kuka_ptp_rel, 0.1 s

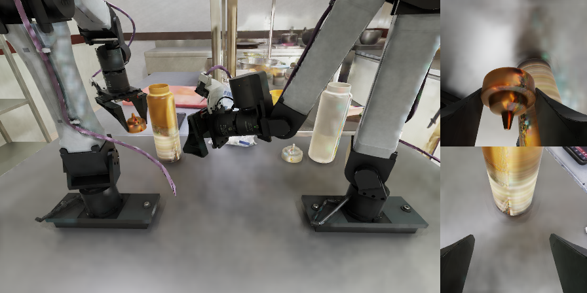R joints 63 91 22 52 0 0, 180 88 70, 44 85 -28, 89 -46 0, 87. L joints 9 86 64 -64 1 -43, 240 272 93, 5 0 -100, 78 -62 5, 55. Camera -318 4 339, 86 4 -50, 3 -100 -2

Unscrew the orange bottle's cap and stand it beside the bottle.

R: PTP_REL {A1 -0.04, A2 0.03, A3 -0.07, A4 0.08, A5 -0.04, A6 -0.01}
R: GRIP(87.0)
L: PTP_REL {A1 -0.14, A2 0.61, A3 -0.95, A4 0.95, A5 -0.06, A6 -0.27}
L: GRIP(14.2)
